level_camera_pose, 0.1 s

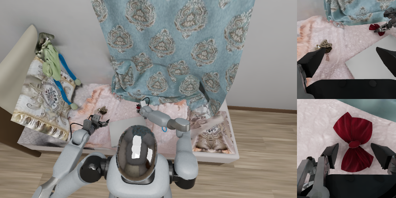R -34 1380 755, -14 85 51, 96 0 26, 66. L -329 1154 558, 27 59 76, 94 0 -34, 98. Camera 1390, 2 84 54, 100 -3 0
R492845439486585551596500526066 L418788390527559576594500466098

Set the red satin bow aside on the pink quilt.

R491845439486585551596501526025
